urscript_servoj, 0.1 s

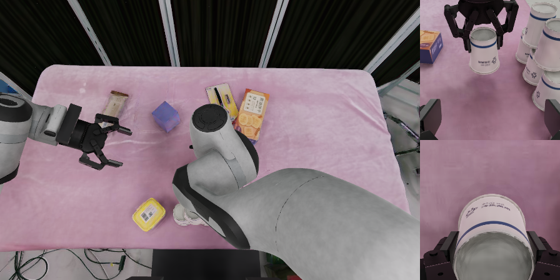R joints 12 9 15 -137 -5 144 76, 441 -24 110, -2 -2 -100, -100 0 2, 54. L joints 1 12 20 -125 -52 92 100, 460 219 216, -13 -86 -50, -99 15 0, 85. Camera 233 -16 863, 37 0 -93, 1 -100 1
servoj([0.2084, 0.1645, 0.2675, -2.3863, -0.0928, 2.5162, 1.3322]) # right
rq_move(93) # right
servoj([0.0149, 0.2152, 0.3447, -2.1903, -0.9108, 1.6139, 1.7528]) # left
rq_move(0) # left

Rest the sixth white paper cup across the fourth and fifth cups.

servoj([0.2044, 0.0025, 0.2822, -2.3718, -0.0054, 2.3564, 1.2576]) # right
